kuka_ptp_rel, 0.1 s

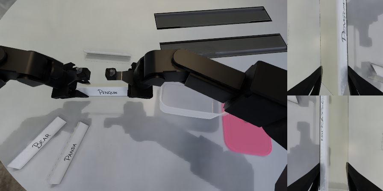R joints -85 19 90 -79 -79 29 61, 485 31 99, 7 39 -92, 100 -1 8, 43. L joints 89 -45 -96 76 71 -58 -41, 488 187 98, 6 -47 -88, -100 3 -8, 43. Camera 271 2 562, 39 -2 -92, -1 -100 2

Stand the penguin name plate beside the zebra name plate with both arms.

R: PTP_REL {A1 -0.31, A2 -2.66, A3 0.13, A4 6.39, A5 0.16, A6 2.82, A7 -0.49}
R: GRIP(0.0)
L: PTP_REL {A1 -0.41, A2 3.62, A3 1.80, A4 -8.64, A5 -5.99, A6 -5.62, A7 5.10}
L: GRIP(0.4)
